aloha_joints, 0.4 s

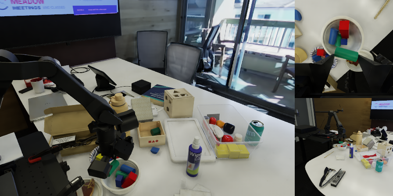R joints -14 119 64 -33 -6 42, 339 -65 121, 6 9 -99, -82 -56 -10, 60. Camera 126 -509 638, 59 66 -46, 74 -67 -1
[-0.245, 2.071, 1.118, -0.583, -0.108, 0.725, 0.69]

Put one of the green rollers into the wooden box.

[-0.236, 2.093, 1.155, -0.578, -0.104, 0.724, 0.63]
